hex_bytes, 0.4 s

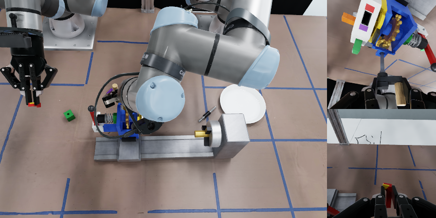R -316 537 320, 3 64 -77, -100 -1 -4, 16. L -87 555 369, -34 76 55, -87 -2 -50, 45. Camera 792, 5 87 49, 100 -5 0

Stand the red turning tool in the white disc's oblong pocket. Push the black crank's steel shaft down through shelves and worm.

800800800800800800FFE8277FF830800800800F32
